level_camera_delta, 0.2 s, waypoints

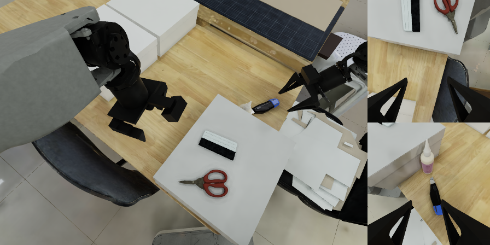R 360 484 315, -62 77 -14, -20 2 98, 63. L -47 409 191, 27 95 -13, -41 0 -91, 88. Camera 578, 7 90 42, 100 -8 0

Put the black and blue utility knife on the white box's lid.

R494514520502479494499 L500500500500500500501
